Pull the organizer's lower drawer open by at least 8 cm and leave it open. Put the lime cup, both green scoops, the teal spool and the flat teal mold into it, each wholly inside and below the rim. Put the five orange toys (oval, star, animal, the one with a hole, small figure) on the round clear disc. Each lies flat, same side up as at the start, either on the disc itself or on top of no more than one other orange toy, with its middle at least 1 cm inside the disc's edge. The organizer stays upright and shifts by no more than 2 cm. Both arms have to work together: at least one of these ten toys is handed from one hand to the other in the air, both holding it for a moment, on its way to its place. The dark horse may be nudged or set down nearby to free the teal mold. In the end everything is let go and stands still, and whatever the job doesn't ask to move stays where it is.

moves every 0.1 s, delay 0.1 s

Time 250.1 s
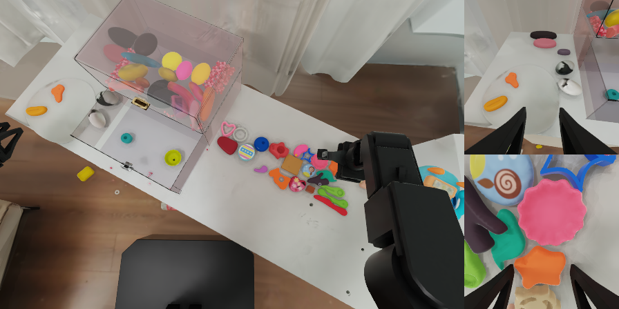C577 R585669283500600499517501599062e566576229 L362630299532547582593500464037e337625184

R501506500
R502505500
R500500500500500500500
hold
hold
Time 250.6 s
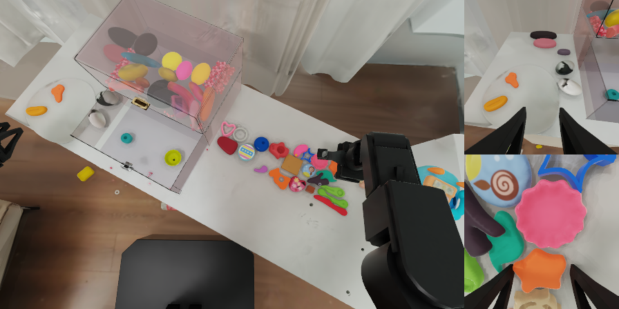C577 R586670283499600499517501598062e565576230 L362630299532547582593500464037e337625184

hold
hold
R501500500500501501495
R501500500500500501495
R500500500500500500490
R500500500500500499490
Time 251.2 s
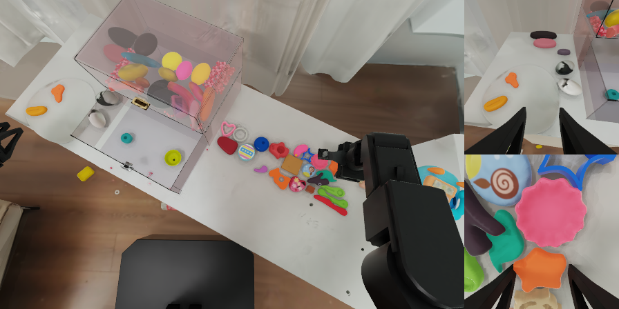C577 R586670283499600499518501598056e565576230 L362630299532547582593500464037e337625184

R499500501500500500490
R499500500500500501490
R499500500500500500495
R499500500500500500495
R499500500500500500495
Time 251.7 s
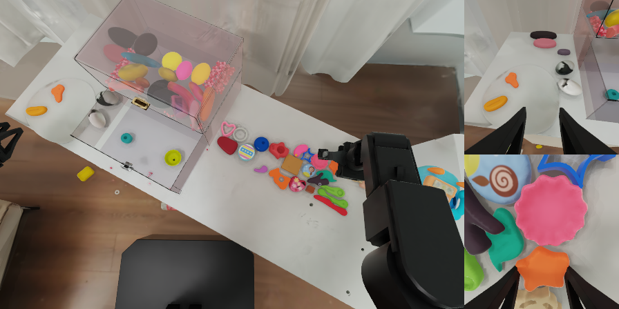C577 R586670283500600499518501598049e565576230 L362630299532547582593500464037e337625184

R500500500500500500505
hold
hold
R499490503501500501500 L506500497501501501537
R499479505502500501500 L513500495502502502537
R493467506503500502500 L528499489505504503523
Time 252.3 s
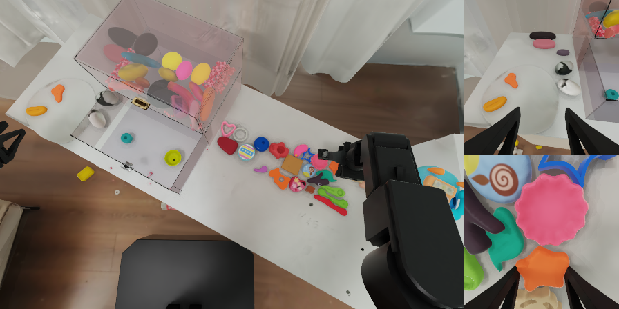C577 R585669283500600499517501598049e566576229 L363630298532546583593501463060e337625183

R493456506504501503500 L540500485507505504505
R478460501505504506500 L556501479508508504500
R461468499506506508500 L564500477509509504500
R444479495506505510500 L567499476510510504500
R439488488505506510500 L567498476510510504500
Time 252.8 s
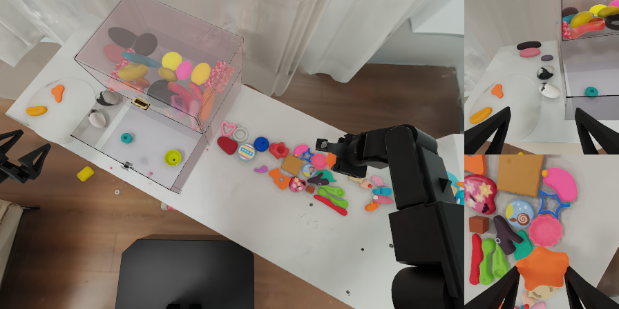C577 R573653284492600505527497596049e575571219 L380629290535538585589516456073e341631177

R435490485505505511500 L565499475509509504500
R433487485505505511500 L566498475510510504500
R432484487506505511500 L565497475510510504500
R429483486506505511500 L565498475509509503500
R429482486506506512500 L564497474509509503500
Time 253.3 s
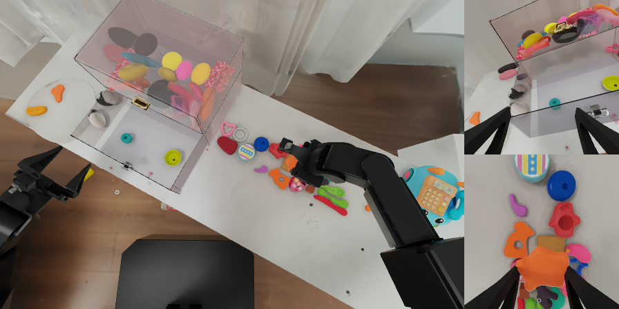C577 R542649280475595518544495590049e582574208 L408629279543528586579534449073e350638173

R429482486507506512500 L565497474509510503500
R429482485507505512500e499518496 L563496474510509503500
R427482485506505512500e495523501 L563496475509509503500
R425481486506506513500 L564498473508509502500
R418480487507504514500 L563496474509509503500
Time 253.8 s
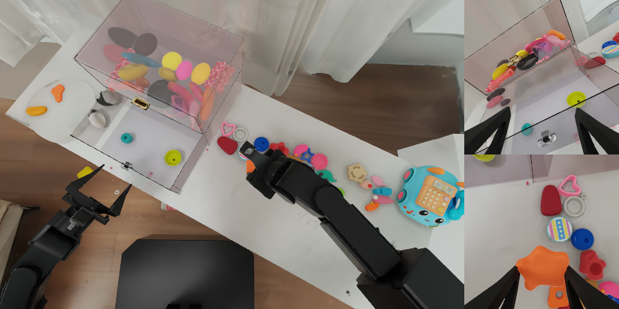C577 R512642277464587534562494578049e582581206 L435628267553518583568550446073e362645172

R423479483507503513500 L563496474509509503500
R428480481506504512500 L563495474509510503500
R444478473505502509500e482531511 L558495476508509502500
R456477465504499507500e486526505 L552496479507507502500e532510503
R476479468503499505500 L539498486505505502500e526507502
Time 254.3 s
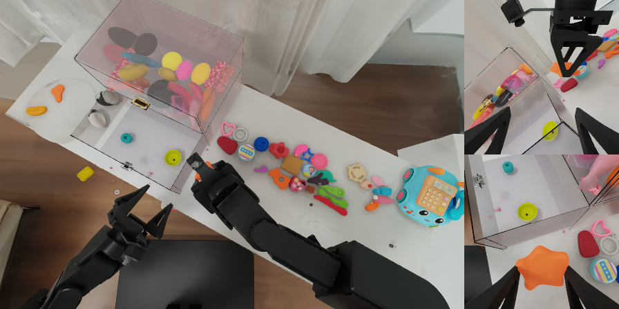C577 R482634269455576547571499570049e573594213 L461627255563510577555565447073e374650174

R487482473502498502500 L529501490502504501500
R495488486 L515505496
R497494494 L509505500
R500497500 L506503501
R501498501 L506503501
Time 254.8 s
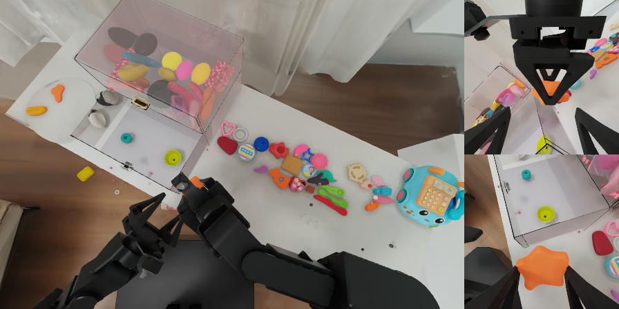C577 R477630261452574547571501571049e573597213 L469626252566507575552567448073e379652174

R500498500 L506502501
R500498500 L506502501
L505502501
L503501501
hold
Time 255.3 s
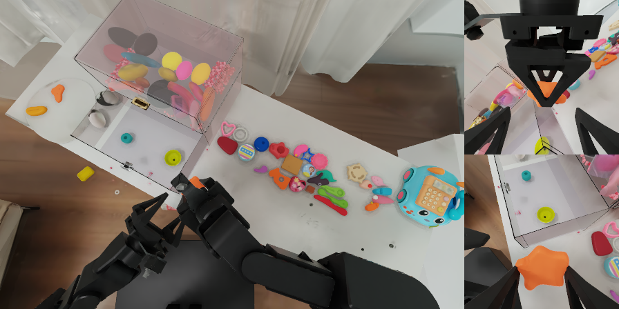C577 R477629261452574547571500571049e573597213 L470627252566508575552567447073e380652174

hold
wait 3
L503500503
L506501506
L512501512
L515500517
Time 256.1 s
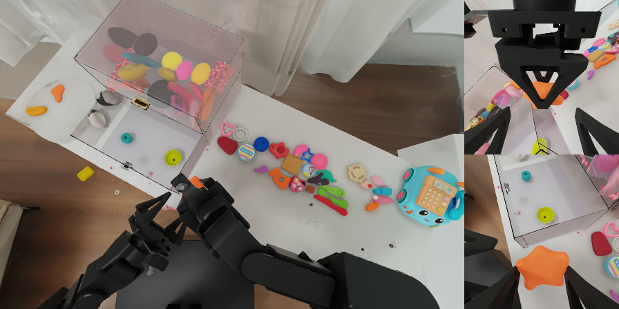C577 R477629261452574547571500571049e573597213 L472628253566508575552567447073e382653175

L514500518
L512501515
L507501511
L506499508
L502498505
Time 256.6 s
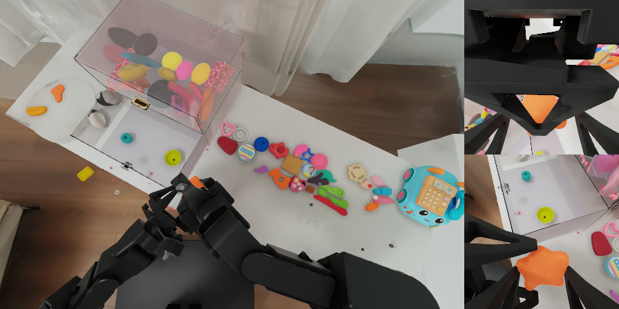C577 R477629261452574547571500571049e573597213 L478629259566509575552567447073e388653180

L501498503
L500498502
L500497502
L500497502
L499498502
hold
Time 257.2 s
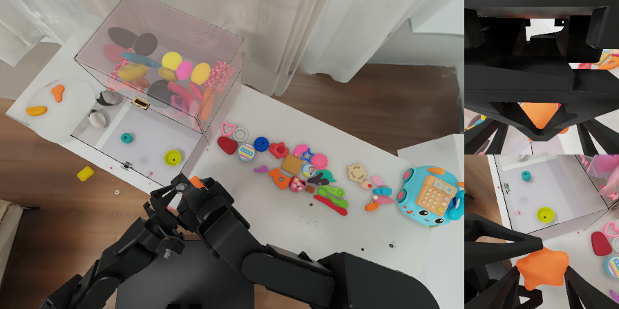C577 R477629261452574547571500571049e573597213 L478628260566508575552567447073e388653181

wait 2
L499500501500500499495
L500500501500500499495
L499501500500500500490
L499500500500500500490
L499500500500500500490
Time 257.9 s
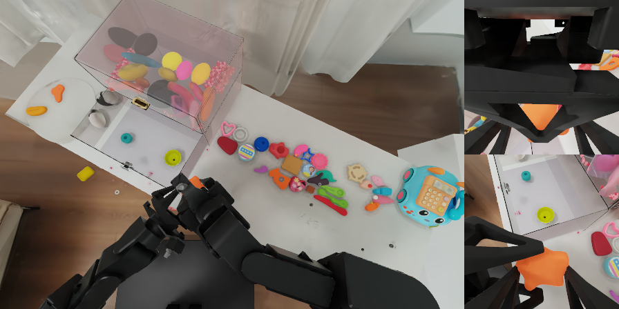C577 R477629261452574547571500571049e573597213 L478628260566508575552567447063e388653182

L499500500500500500490
L499500500500500500490
L500500500500500500490
L500500500500500500490
L500500500500500500495
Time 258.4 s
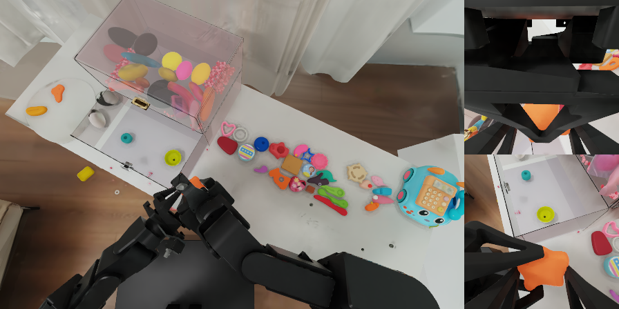C577 R477629261453574547571500571049e573597213 L478628260566508575552567447053e388653182

L500500500500500500495
L500500500500500500495
L500500500500500500505
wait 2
R500500501500500500520
R500500500500500500520
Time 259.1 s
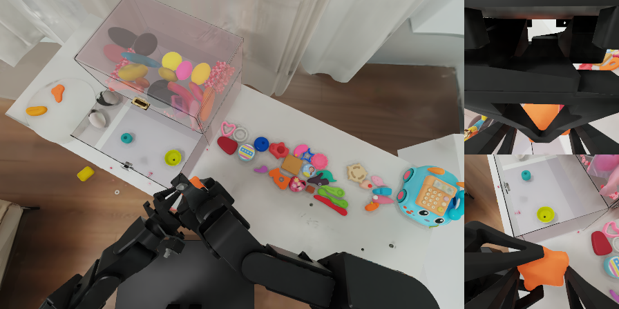C577 R477629261453574547571500571052e573597213 L478628260566507575552567447053e388653182

R501501500500500500514
hold
hold
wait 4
R503496498 L496499496
R505493495 L492499492
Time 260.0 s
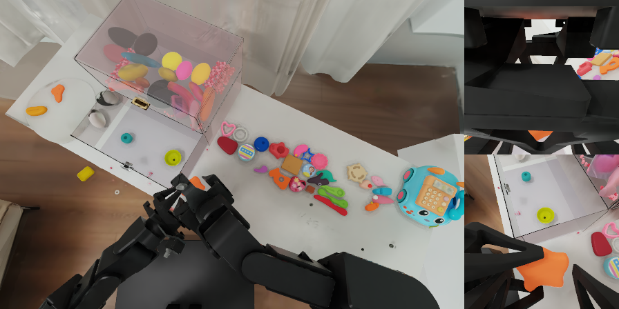C577 R477629261452574548571500571067e574596211 L478628260566507575552567447053e387653181

R515489492500499499495 L480498491499498498500
R525488490499499499495 L468498491498496497500
R542495497498499496490 L452501502495492496500
R550503502497497495490 L444498513494490494500
R561513511496499493490 L438496523495487493500
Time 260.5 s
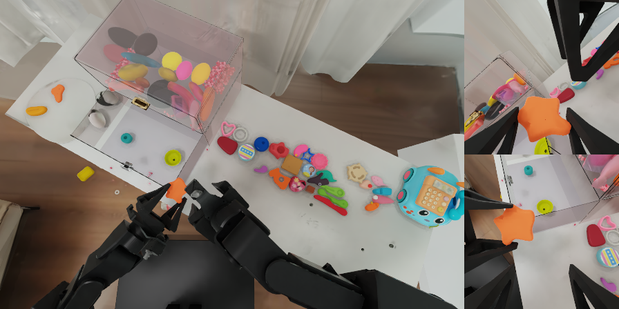C577 R486626257451576543566501575057e580590204 L466627260562508578559561447053e381652176

R569520520495501492490 L437497525494486493500
R570522520495501492490e514479473 L438499525493487493500
R571521520495501492494e510484478 L438498525494487493500
R570523518494501492500 L437499527494486494500
R571524517494502492500 L437500528493487494500
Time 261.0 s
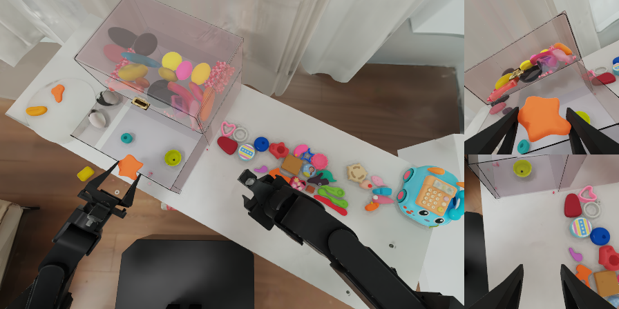C577 R514634262457584533559498581041e588578191 L438625273545510589577546456053e373650174

R571523517495501493500 L437500530493487494500
R572522517495501492500 L435499533493486495500
R574522518495502491500 L437499532493486494500
R572522516495501492500 L436499531493486494500
R570522516495500493500 L436500531493486493500
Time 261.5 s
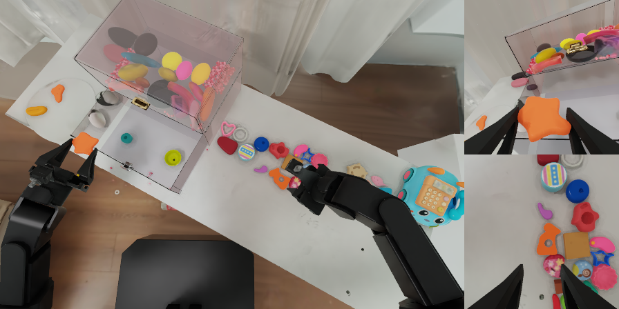C577 R545644267465591523554499584041e589575191 L409624287527518595590529469053e367648177

R567523517495500493500 L435500531493486493500
R560524517495500494500e489516524 L436502530493487493500
R558523515495501494500e487517527 L436502529493487494500
R544521515497503497500 L438513524493487494500
R532521512498503498500 L441521520493488494500
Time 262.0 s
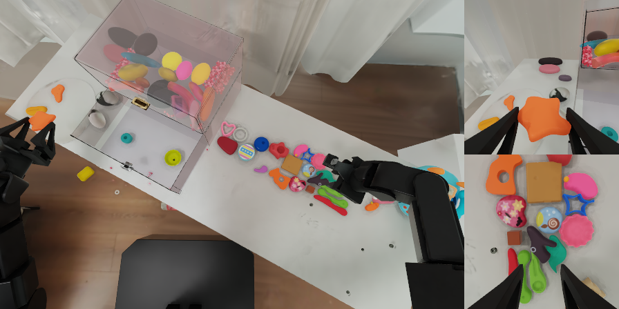C577 R574656271476596513547500588041e586580199 L381624302509526596598514487053e363644185

R516515508 L444538513492489494500
R504511505 L444544510493490495500
R500505503 L446549508493490494500
R499502502 L446550508493490494500
R499501501 L455547510494492495500
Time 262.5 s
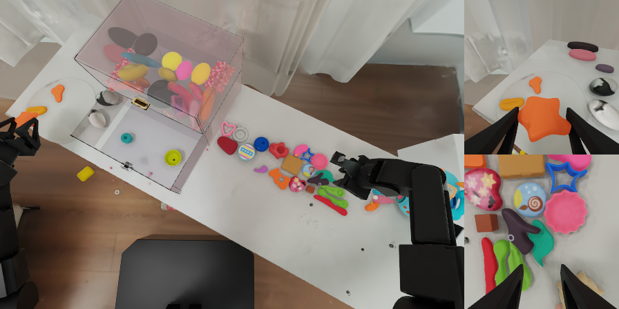C577 R581661273478597512549500587041e583582204 L356641308496535594600504503053e359642188

R499501502 L462545511495493497500
R499501502 L476540512496496498500
R499501502 L486538512496498499500
R498500502e499494504 L491531509497499500500
R499500501e500493504 L495527506
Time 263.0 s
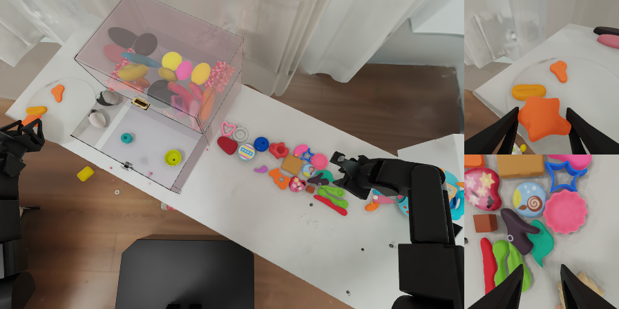C577 R580662274477597513549500587041e582582204 L344658314491538592599499511053e358639193

L497519501
R501500498 L499514500
L500506500
L500504500
hold
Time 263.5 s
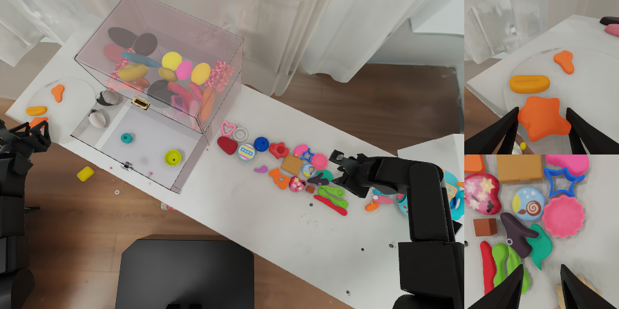C577 R580661274477597512549500587041e582581205 L343665315490540591599499511053e358638195

hold
hold
hold
hold
hold
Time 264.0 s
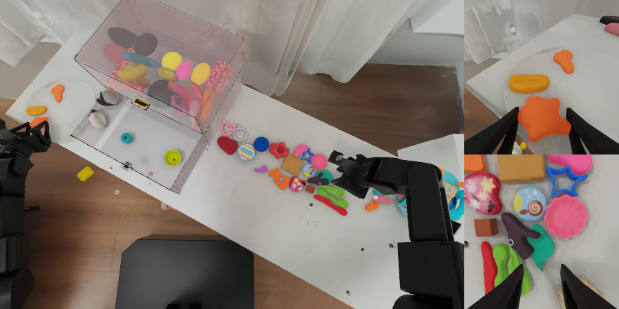C577 R580662274477597512549501587041e582581206 L343665315490540591599499511053e358638195

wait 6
R497503501500500500495 L500500500500499500518
R494505503500500500495 L500500500500500501518
R488509505499500500490 L501500500500500500512
R483513507498500500490
R483516506499499500490
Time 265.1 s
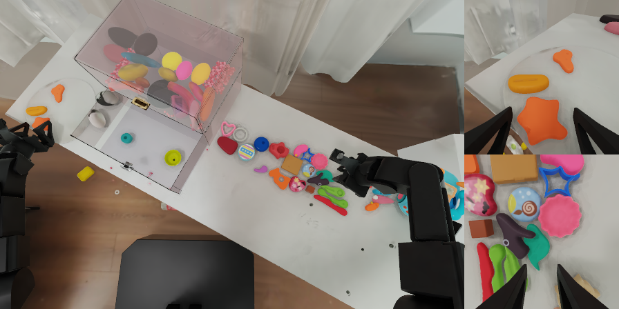C577 R580662276479597513551499586030e582581206 L343665315490540591599500511068e358638195

R483519504499498501490
R491518498498498500490 L497492499501499500500
R495516497498499499490 L493485498502499500500
R496512498498499500492 L496477497
R496509498498499500495 L495472494
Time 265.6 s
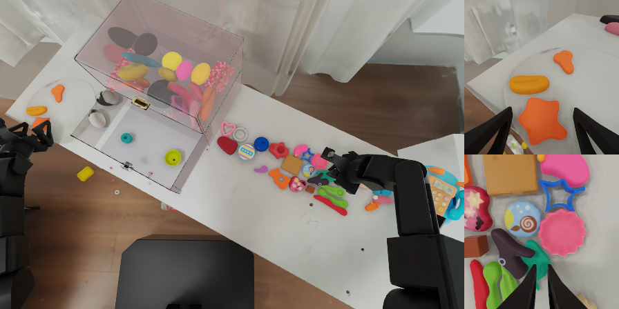C577 R576666277478596514550499586007e580584208 L343662315490541591599500511068e358639194

R496508499 L499466484
R494506500 L501467473501501501500
R494506499 L510466467500507501500
R494506499 L516462468500512502500
R495505499 L521457476500517503500
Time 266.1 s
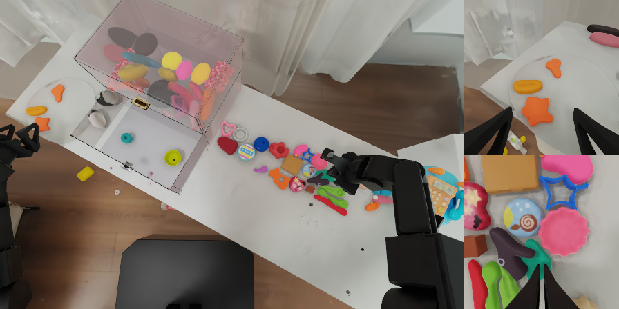C577 R576667277478597513550500586004e580584208 L347650307496543590600498505068e356639187

R497504500 L526459482499521502500
L525464487499522502500
L522467489499520503500
L516475493499514503500
L513477497501510502500
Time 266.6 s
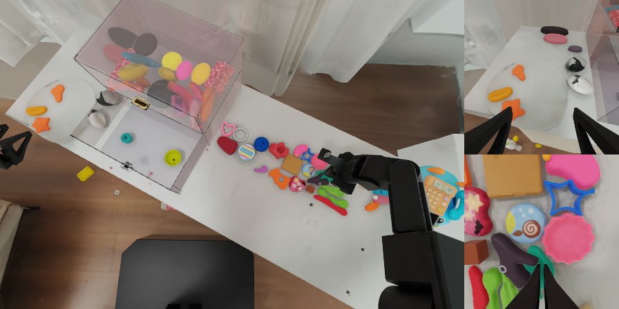C577 R575668277478597512550500587004e580585209 L359635299526547584596499471068e346634183

L507487498501506500500
L503494498
L500496499
L500497499
L500497499
L500496499
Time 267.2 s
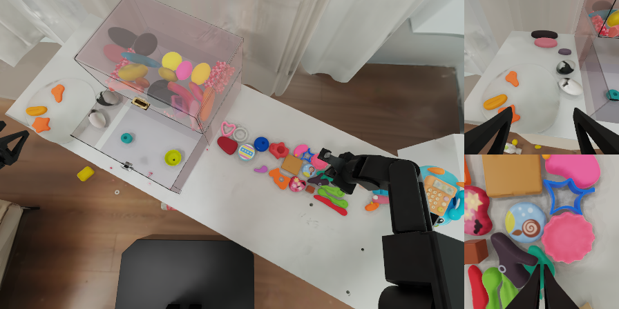C577 R575668277478597512550500587004e580585209 L361632299531547583594499465068e344632185

L500497499
L501498499
hold
hold
hold
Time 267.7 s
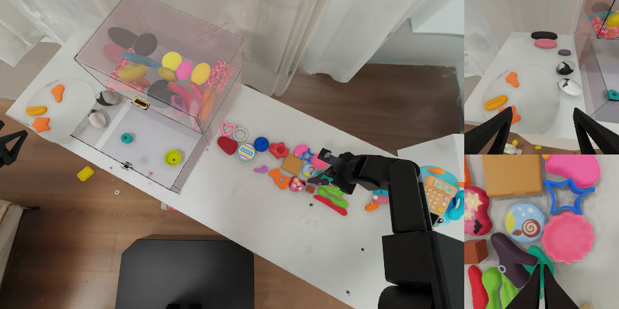C577 R575668277478597512550500587004e579585209 L361631298532546583593500464068e344631185

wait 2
R503500500
R505500499
R509500500
R513500500
R513500500
R511500499
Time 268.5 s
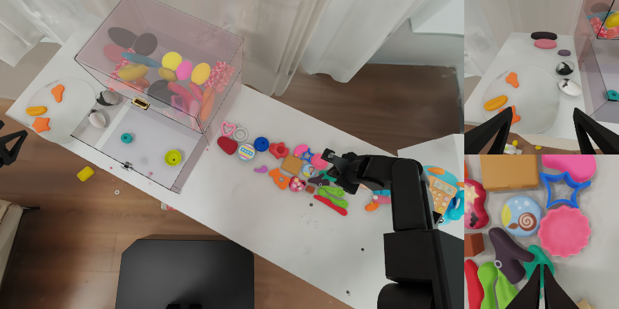C577 R578668277477596513549500587004e579584210 L361630298532546583593500464068e344631185

R507500499
R504500499
hold
hold
hold
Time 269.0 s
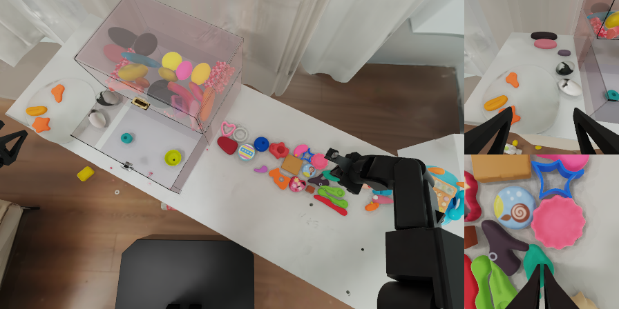C577 R580668277477597513550500587004e579584210 L361630298532546583593500464068e344631185

R502488502501500500500
R503475505503500500500
R508464501504500501500
R515456497504500501500
R516472493502501501537
R510491492500500501537
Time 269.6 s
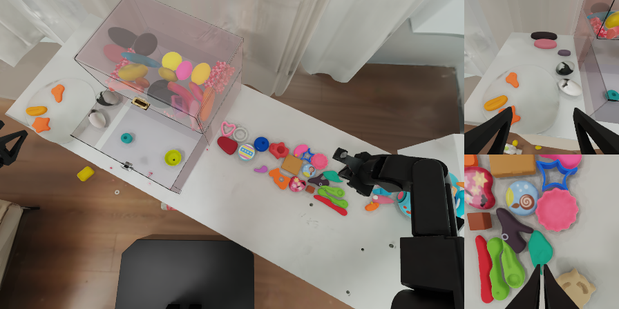C577 R584659275479597512550501587010e581580207 L361630298532546583593500464068e344631185

R502506495500499501524
R501511500501500500506
R499509500
R497503501
R498499502
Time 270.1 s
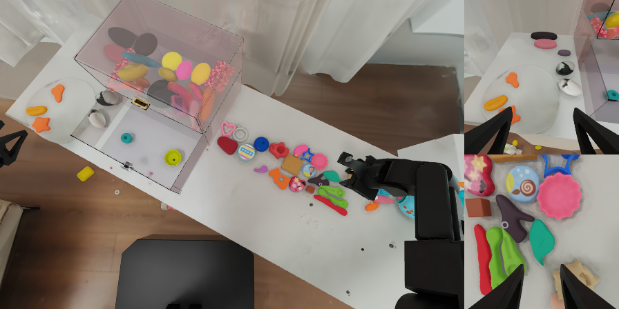C577 R585661273479597511549501587040e582580206 L361630298532546583593500464068e344631185

R499498502
R499498501
R498498502
R498498502
R498498502
R498498501
R499498501
hold
